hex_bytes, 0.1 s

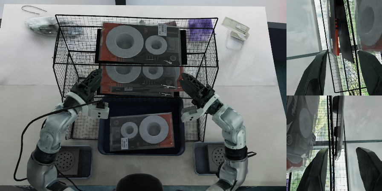R 121 781 385, -70 -4 71, 4 -100 -2, 39. L -121 767 389, 54 15 83, -18 98 -6, 40. Camera 1147, 1 92 39, 100 -1 0

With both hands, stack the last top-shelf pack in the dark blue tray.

7FA80280D7FC7F87FD8557FA7FB812800800800834
